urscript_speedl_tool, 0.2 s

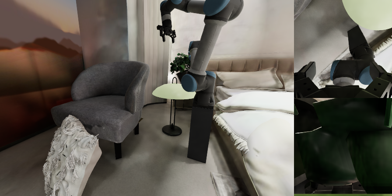R 752 20 2114, 20 91 36, 98 -20 -5, 14. L 175 -205 1034, 12 97 -22, 87 0 49, 85. Camera 664, 0 24 97, 100 0 0

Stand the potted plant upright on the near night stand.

speedl(in_tool([-0.010, 0.051, 0.029, 0.14, 0.00, 0.03]), a=5) # right
rq_move(255) # right
speedl(in_tool([0.000, 0.000, 0.000, 0.00, 0.00, 0.00]), a=5) # left
rq_move(1) # left
